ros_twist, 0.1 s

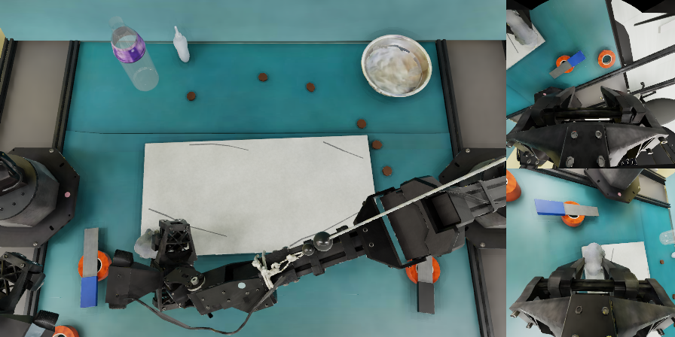R -105 194 47, 38 55 -74, 92 -11 39, 34. L -200 373 143, 0 1 -100, -90 43 1, 61. Camera -172 3 792, 29 1 -96, 0 -100 -1

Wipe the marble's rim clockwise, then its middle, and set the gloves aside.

right_twist: {linear: {x: -0.003, y: 0.028, z: -0.004}, angular: {x: 0.08, y: -0.01, z: 0.02}}
right_gripper: {position: 0.000}
left_twist: {linear: {x: 0.000, y: 0.000, z: 0.000}, angular: {x: 0.00, y: 0.00, z: 0.00}}
left_gripper: {position: 0.061}
